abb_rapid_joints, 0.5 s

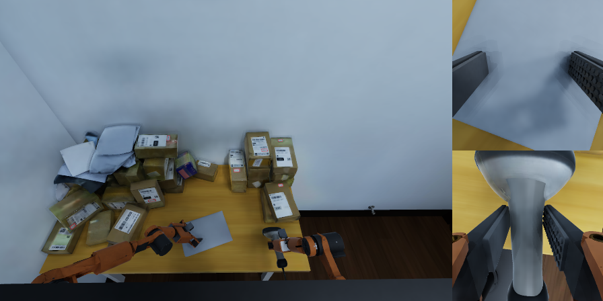R joints 96 -91 -97 -80 1 66 -1, 364 -217 135, 33 6 -94, 14 -99 -1, 33. L joints -99 -90 144 -46 -14 22 8, 454 137 15, 31 -37 -87, -78 -63 -1, 73. Torso joints 245. Base. Camera 59 1 1065, 66 -1 -75, -1 -100 0
T_ROB_R: MoveAbsJ [95.7,-90.8,-97.1,-79.8,0.7,65.9,-1.1], vmax, fine, tool0;
T_ROB_R: g_MoveTo 32.8;
T_ROB_L: MoveAbsJ [-99.3,-89.5,143.5,-45.5,-14.3,22.2,7.6], vmax, fine, tool0;
T_ROB_L: g_MoveTo 72.6;
Set_torso [244.6];
Set_base [0.0,0.0,0.0];

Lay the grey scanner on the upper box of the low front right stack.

T_ROB_R: MoveAbsJ [97.0,-90.8,-96.4,-81.8,1.1,69.1,-1.8], vmax, fine, tool0;
T_ROB_R: g_MoveTo 24.6;
T_ROB_L: MoveAbsJ [-98.0,-86.1,143.9,-49.1,-16.0,22.7,8.2], vmax, fine, tool0;
Set_base [-0.2,0.2,0.0];
